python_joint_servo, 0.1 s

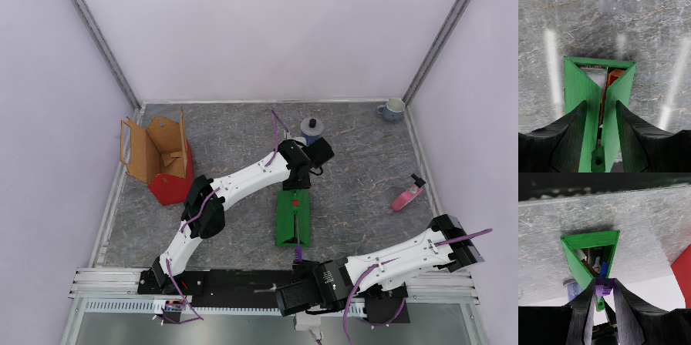R joints 106 72 54 -65 20 -75, 29 -81 137, 29 21 -93, -3 98 21, 17. L joints -57 128 121 -69 -20 -58, 284 -81 119, 42 -2 -91, 5 -100 4, 30. Camera -153 -5 970, 50 4 -87, 2 -100 -4
right.servo_j([1.843, 1.255, 0.940, -1.134, 0.351, -1.302])
right.gripper.move(0.017)
left.servo_j([-0.998, 2.229, 2.120, -1.197, -0.352, -1.008])
left.gripper.move(0.030)

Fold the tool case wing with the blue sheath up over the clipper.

right.servo_j([1.843, 1.257, 0.955, -1.125, 0.368, -1.305])
right.gripper.move(0.012)
left.servo_j([-1.002, 2.231, 2.121, -1.239, -0.371, -0.999])
left.gripper.move(0.024)
